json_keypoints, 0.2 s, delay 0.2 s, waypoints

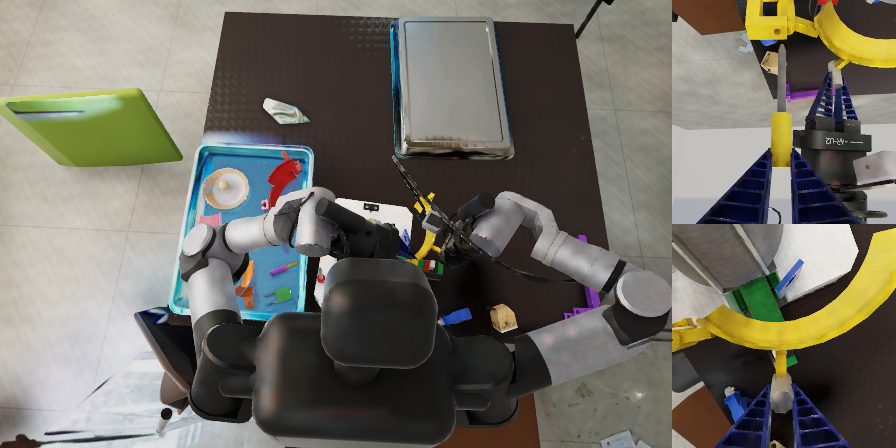R 319 -226 213, 12 24 -96, 88 -48 -1, 18. L 247 -127 338, -7 -71 -70, 99 -10 1, 17. Camera -47 22 1341, 35 2 -94, 4 -100 -1
{"right": {"points": [304.5, -255.1, 329.0, 302.1, -217.2, 213.6, 335.1, -235.4, 213.1]}, "left": {"points": [254.9, -41.6, 422.4, 264.9, -128.7, 338.4, 228.4, -124.8, 338.1]}}

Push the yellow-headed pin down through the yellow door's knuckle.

{"right": {"points": [296.5, -244.2, 330.1, 302.0, -210.8, 214.5, 319.5, -220.4, 214.3]}, "left": {"points": [254.8, -41.7, 422.6, 256.5, -127.8, 338.5, 236.6, -125.7, 338.3]}}
